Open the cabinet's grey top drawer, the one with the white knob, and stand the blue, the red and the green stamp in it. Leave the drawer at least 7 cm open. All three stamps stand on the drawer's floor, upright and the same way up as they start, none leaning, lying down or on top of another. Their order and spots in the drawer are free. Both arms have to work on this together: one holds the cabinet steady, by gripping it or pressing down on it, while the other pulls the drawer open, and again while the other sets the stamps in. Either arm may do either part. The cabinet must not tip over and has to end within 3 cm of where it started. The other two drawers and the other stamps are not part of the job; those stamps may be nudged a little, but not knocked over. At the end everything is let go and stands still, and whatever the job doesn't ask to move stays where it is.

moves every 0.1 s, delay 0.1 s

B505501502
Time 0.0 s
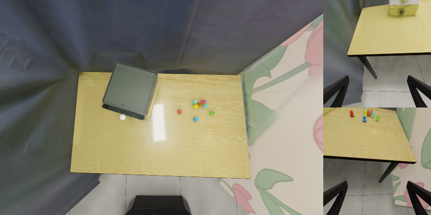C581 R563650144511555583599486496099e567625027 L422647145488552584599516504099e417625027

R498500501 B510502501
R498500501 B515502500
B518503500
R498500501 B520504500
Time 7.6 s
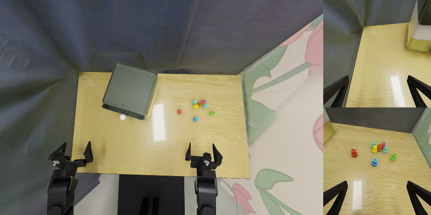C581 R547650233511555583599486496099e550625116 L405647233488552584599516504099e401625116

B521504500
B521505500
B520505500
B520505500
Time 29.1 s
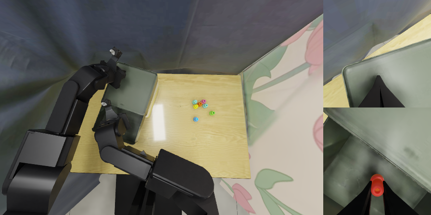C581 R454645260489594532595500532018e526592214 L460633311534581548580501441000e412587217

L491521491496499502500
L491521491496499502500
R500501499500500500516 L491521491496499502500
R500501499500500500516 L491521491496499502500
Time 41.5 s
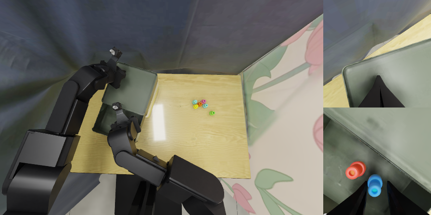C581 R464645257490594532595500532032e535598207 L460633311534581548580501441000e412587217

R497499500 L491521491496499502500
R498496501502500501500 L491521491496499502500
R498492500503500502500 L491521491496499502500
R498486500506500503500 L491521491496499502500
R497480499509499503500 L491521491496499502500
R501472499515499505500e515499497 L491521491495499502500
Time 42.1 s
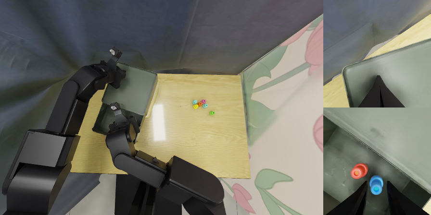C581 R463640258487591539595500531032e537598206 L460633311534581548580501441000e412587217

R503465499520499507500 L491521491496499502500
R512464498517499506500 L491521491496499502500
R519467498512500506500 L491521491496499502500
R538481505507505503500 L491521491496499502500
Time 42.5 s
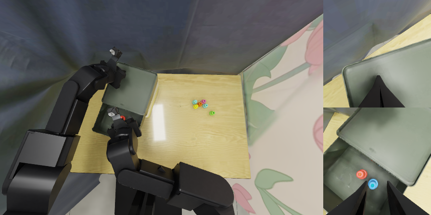C581 R466628259482579558595499531032e543597205 L460633311534581548580501441000e412587217

R553493510502510501500 L491521491496499502500
R563506510499510500500 L491521491496499502500
R565512507498508500500 L491521491496499502500
R568518503495507500500e541503467 L491521491496499502500
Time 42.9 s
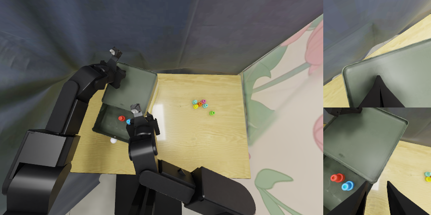C581 R489626264488577563598499519032e558596198 L460633311534581548580501441000e412587217

R567522502493506500500e538501467 L491521491496499502500
R566526501492508501500 L491521491496499502500
R569528501492508499500 L491521491496499502500
R571530501491509498500 L491521491496499502500
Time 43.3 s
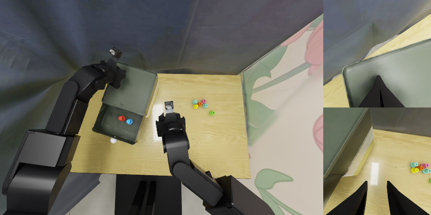C581 R513634265491582556599502513032e572594188 L460633311534581548580501441000e412587217

R571531500490509498500 L491521491496499502500
R570531500490509499500 L491521491496499502500
R572531500490509498500 L491521491496499502500
R573532499490509498500e514495484 L491521491496499502500
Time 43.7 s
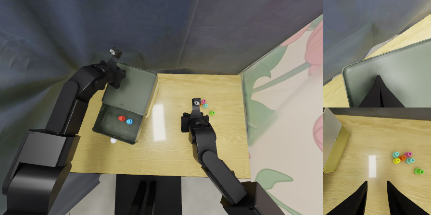C581 R534643265495588547600502505032e580591182 L460633311534581548580501441000e412587217

R573532499491509498500e511497487 L491521491496499502500
R570536497492510499505 L491521491496499502500
R570538497492509498505 L491521491496499502500
R556543499494507499500 L491521491496499502500
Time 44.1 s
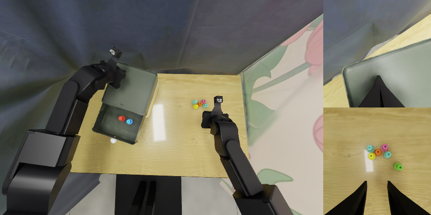C581 R561656266500593537600501497035e584589179 L460633311534581548580501441000e412587217

R542546503496505499500 L491521491496499502500
R522536505497504500500 L491521491496499502500
R505529505498503501500 L491521491496499502500
R498520503 L491521491496499502500
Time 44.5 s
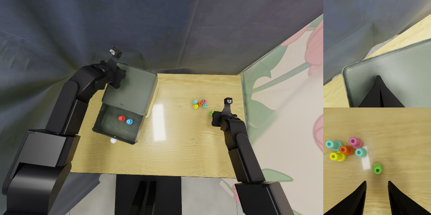C581 R572670267503594535600500492036e582590181 L460633311534581548580501441000e412587217

R501513503 L491521491496499502500
R502506503 L491521491496499502500
R500501503 L491521491496499502500
R497500503 L491521491496499502500
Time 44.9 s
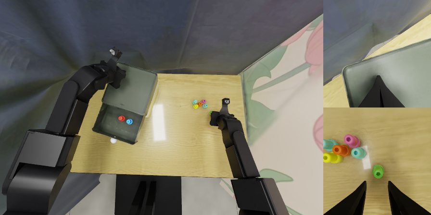C581 R573674267503594534600500491036e579591183 L460633311534581548580501441000e412587217

R497500503 L491521491496499502500
R497500503 L491521491496499502500
R497500503 L491521491496499502500
R497499502 L491521491496499502500
L491521491496499502500
L491521491496499502500
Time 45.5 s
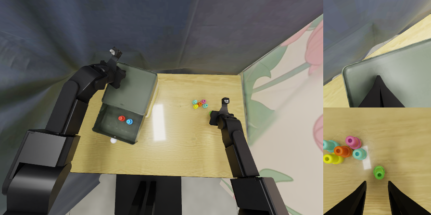C581 R573674267503594534600500491036e579591184 L460633311534581548580501441000e412587217

L491521491496499502500
R501503502 L491521491496499502500
R503505502 L491521491496499502500
R504510503 L491521491495499502500
R505514503 L491521491496499502500
R504517503 L491521491496499502500
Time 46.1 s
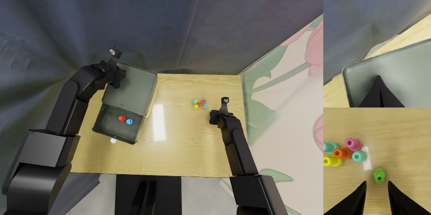C581 R573676269502594535600501492036e577591186 L460633311534581548580501441000e412587217

R504517503 L491521491496499502500
R505514502 L491521491496499502500
R506511501 L491521491496499502500
R506507499499500498473 L491521491496499502500
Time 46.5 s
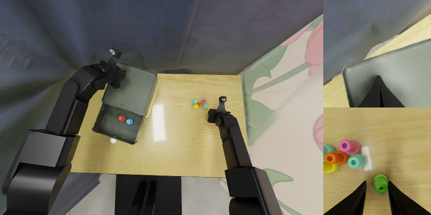C581 R573681271501594535600502492036e573592190 L460633311534581548580501441000e412587217

R505504498499500498473 L491521491496499502500
R503502498500500499485 L491521491496499502500
R502501498500500499492 L491521491496499502500
R502502498499500499492 L491521491496499502500
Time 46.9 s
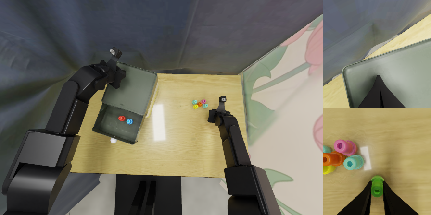C581 R573682271502594534600501492018e572592191 L460633311534581548580501441000e412587217

R502502498499500499492 L491521491496499502500
R501498499 L491521491496499502500
R501494499 L491521491496499502500
R501486499 L491521491496499502500
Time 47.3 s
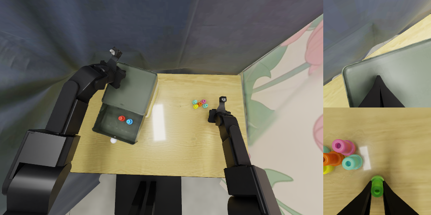C581 R573681271503594533600500491018e573592190 L460633311534581548580501441000e412587217

R501478501 L491521491496499502500
R503466498502499501490 L491521491496499502500
R502456497 L491521491495499502500
R489447498505497501490 L491521491496499502500
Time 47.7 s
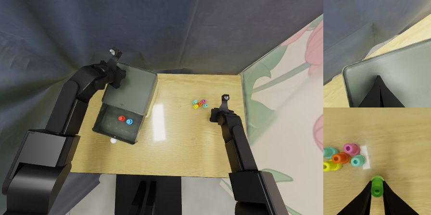C581 R574670270504594533600499491018e579589186 L460633311534581548580501441000e412587217

R475444500507495501490 L491521491496499502500
R450453496507493503490 L491521491496499502500
R438462493508492503490e501512484 L491521491496499502500
R430469490508491502490e494518487 L491521491496499502500
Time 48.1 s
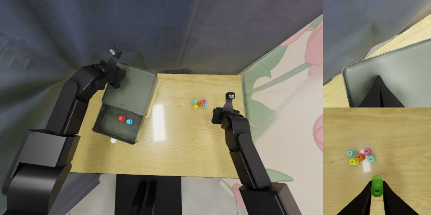C581 R563651270504591541600498496018e584587180 L460633311534581548580501441000e412587217

R427473489508492504490 L491521491496499502500
R425471491509491503490 L491521491496499502500
R428472489508491502490 L491521491496499502500
R428475486507491502490 L491521491496499502500
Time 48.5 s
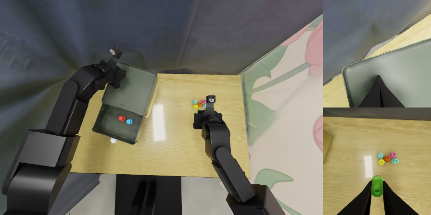C581 R542641267500587550600499502018e581592179 L460633311534581548580501441000e412587217

R428475486507491502490 L491521491496499502500
R428474486507491503490 L491521491496499502500
R429472488507492503490e469519513 L491521491496499502500
R431471490507493503490e465518516 L491521491496499502500
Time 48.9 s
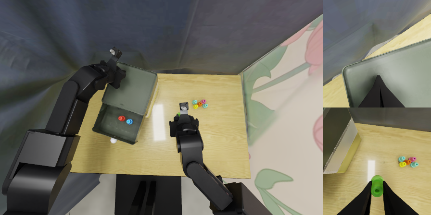C581 R514632262495582558599497512018e571599184 L460633311534581548580501441000e412587217

R429471490507493504490 L491521491496499502500
R430476487505493502490 L491521491496499502500
R430479487504493502490 L491521491495499502500
R428485485502491502490 L491521491496499502500
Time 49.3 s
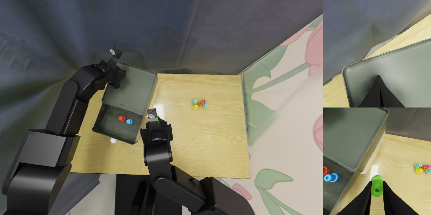C581 R488623258490577563598499518018e556604191 L460633311534581548580501441000e412587217

R430490483500490502490 L491521491496499502500
R439501485500491501490 L491521491495499502500
R447510488500493500490 L491521491496499502500
R465530491491496496490 L491521491496499502500
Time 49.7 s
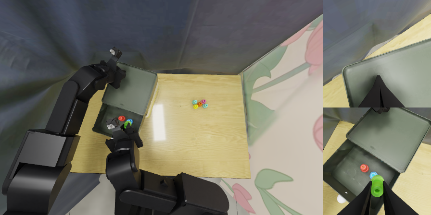C581 R463622252480576562595500531018e539606197 L460633311534581548580501441000e412587217

R477543492482499494490 L491521491496499502500
R492547496478501492490 L491521491496499502500
R499541501480501492490 L491521491496499502500
R503530505487501494490 L491521491496499502500
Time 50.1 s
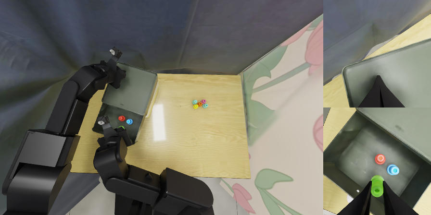C581 R456638248486591539594500533018e531607199 L460633311534581548580501441000e412587217

R503523504492502496490e496491511 L491521491496499502500
R501516502495502499490e500492510 L491521491495499502500
R502510504 L491521491496499502500
R503507501 L491521491496499502500
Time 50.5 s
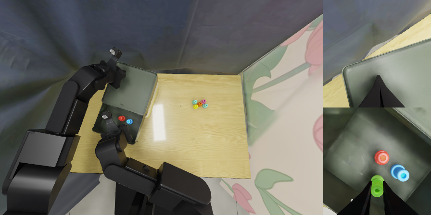C581 R456644249489594533595500532018e529605202 L460633311534581548580501441000e412587217

R503505499 L491521491495499502500
R502504499 L491521491496499502500
R502504499 L491521491496499502500
R502504499 L491521491496499502500
